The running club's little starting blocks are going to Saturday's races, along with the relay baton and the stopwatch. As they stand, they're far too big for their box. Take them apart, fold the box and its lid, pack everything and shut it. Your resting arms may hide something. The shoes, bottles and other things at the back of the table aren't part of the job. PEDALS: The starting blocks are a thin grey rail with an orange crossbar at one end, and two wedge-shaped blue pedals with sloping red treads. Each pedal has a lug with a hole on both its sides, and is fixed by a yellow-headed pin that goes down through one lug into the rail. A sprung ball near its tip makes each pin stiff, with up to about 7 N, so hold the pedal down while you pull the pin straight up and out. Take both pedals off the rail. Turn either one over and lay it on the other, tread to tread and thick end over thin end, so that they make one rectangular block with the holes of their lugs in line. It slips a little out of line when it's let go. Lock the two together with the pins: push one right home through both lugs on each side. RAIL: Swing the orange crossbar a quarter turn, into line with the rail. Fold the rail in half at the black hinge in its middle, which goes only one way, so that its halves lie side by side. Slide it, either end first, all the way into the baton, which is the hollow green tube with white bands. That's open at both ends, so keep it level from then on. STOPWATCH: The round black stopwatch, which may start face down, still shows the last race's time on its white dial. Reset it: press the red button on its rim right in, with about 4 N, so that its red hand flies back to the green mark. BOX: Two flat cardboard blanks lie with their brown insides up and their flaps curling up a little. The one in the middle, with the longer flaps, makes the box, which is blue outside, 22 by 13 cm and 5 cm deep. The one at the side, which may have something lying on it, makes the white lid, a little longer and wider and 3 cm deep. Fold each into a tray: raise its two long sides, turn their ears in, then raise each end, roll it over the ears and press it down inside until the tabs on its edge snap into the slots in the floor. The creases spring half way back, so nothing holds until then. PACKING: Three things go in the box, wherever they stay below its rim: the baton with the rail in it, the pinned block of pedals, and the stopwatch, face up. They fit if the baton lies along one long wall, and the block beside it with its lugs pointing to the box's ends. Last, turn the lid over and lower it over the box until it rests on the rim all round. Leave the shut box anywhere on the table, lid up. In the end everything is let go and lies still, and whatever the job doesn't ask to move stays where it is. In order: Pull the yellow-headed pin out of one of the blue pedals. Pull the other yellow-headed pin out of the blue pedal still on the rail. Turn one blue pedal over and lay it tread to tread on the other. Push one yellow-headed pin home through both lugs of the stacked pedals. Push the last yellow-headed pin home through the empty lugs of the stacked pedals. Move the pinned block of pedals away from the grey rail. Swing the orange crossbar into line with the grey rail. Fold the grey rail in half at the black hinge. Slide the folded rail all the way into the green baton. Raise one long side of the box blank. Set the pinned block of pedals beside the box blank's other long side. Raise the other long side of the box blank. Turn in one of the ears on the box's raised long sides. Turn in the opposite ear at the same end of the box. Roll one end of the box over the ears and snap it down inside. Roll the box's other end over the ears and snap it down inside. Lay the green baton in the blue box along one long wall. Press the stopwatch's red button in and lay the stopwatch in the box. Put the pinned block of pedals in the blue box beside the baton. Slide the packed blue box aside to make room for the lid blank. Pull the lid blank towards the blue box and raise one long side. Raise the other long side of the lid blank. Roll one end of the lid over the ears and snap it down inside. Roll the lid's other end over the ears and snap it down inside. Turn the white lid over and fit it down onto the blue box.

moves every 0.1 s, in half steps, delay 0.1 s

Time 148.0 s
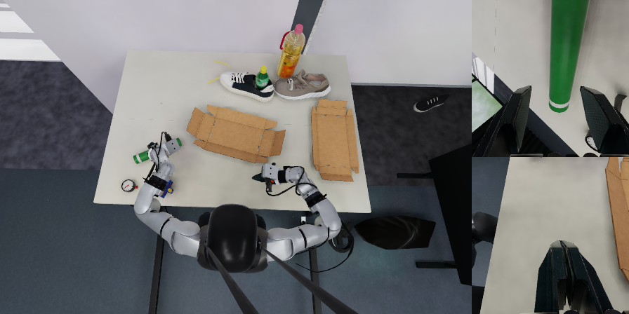C571 R527731310413549507509501600001e584697262 L427732336464582544533555423048e435700274

R501496526533514477507 L507498442510490458506
R502496529536514477500 L513488445514488455506
R502496529534514476507 L513484448517488454507
R501494531537514475506 L512482450517488457500
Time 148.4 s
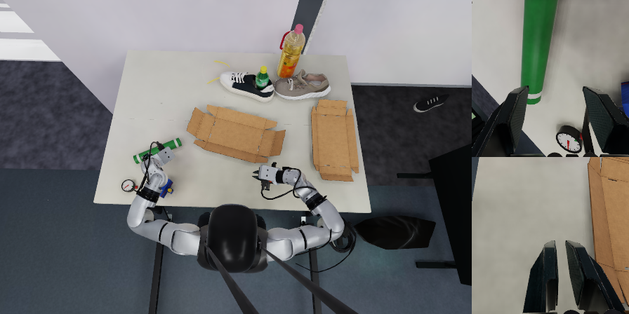C571 R528730314421557524516482597010e585695261 L426734325480588543550547428054e431702264

R501494531537516475508 L511482449517488457505
R504496530537516475506 L512480450517488457500
R505498528535516474508 L509482448516488456505e500516431
R507498529534516473506 L509480448517490457500e504516431
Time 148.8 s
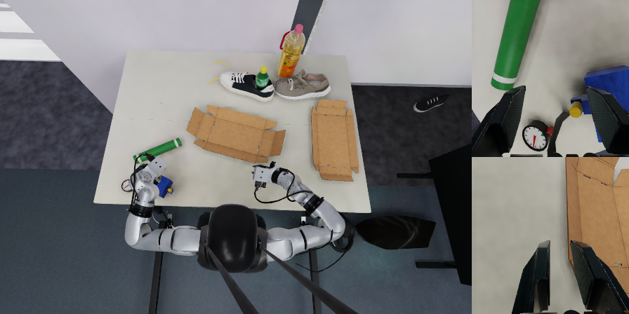C571 R528728319433560543521459589020e585694261 L427734314497587549568537437060e430705252

R504498530535516474508 L510484446515490458505
R505498528535516474506 L512484447516490459500
R505502528534514476508 L509488443514490459505
R506506526533514475506 L508490440512490458500
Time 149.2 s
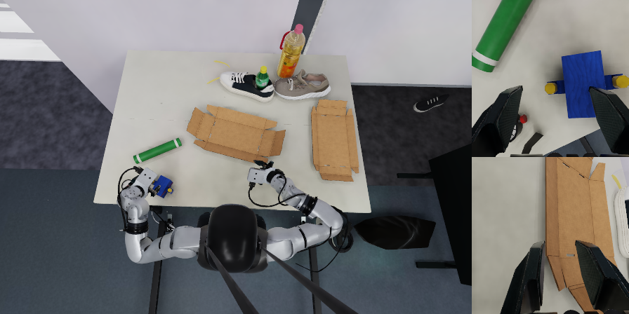C571 R528727323447558561521439576029e584695264 L427732304514581556581523446066e432709240

R504522525527512481505 L508490440511492460505e522504437
R503534520520508486500 L508494445510492462500e520496440
R503530515512506491500 L510494462509496473500
R503530511507504492500 L509492484507498483500
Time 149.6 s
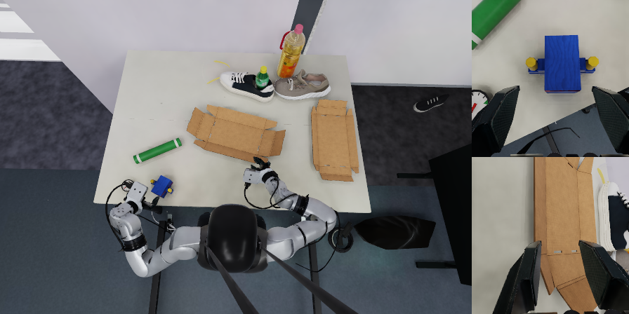C571 R528730327456554572519427566035e581700267 L428731293527573563588507453072e436711230

R498528508 L508498493502502492500
R499526506 L507502495e495480484
R497522505 L507504495e494476483
R496518503 L508502498
